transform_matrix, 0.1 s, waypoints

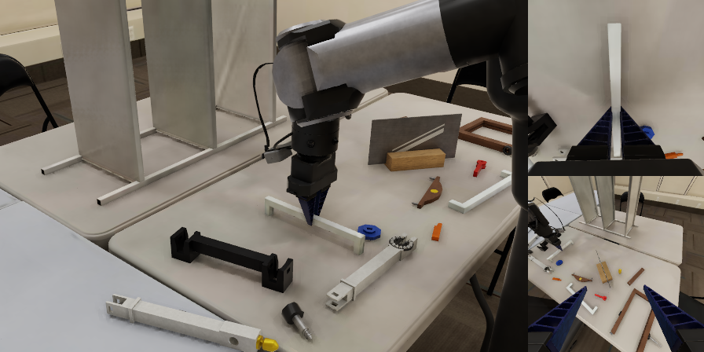R 246 -510 359, 72 40 -57, 49 -87 1, 103. L 380 85 33, 5 0 -100, 0 -100 0, 15. Camera -206 912 640, 58 -68 -45, -76 -65 0
right matrix: 0.492 0.492 0.718 0.246 0.288 -0.871 0.399 -0.510 0.821 0.011 -0.570 0.359; gripper: 0.103
left matrix: 0.999 0.004 0.046 0.380 0.004 -1.000 0.001 0.085 0.046 -0.001 -0.999 0.033; gripper: 0.015

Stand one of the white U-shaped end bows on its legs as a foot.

left matrix: 0.999 -0.004 0.047 0.380 -0.003 -1.000 -0.005 0.085 0.047 0.004 -0.999 0.032; gripper: 0.000
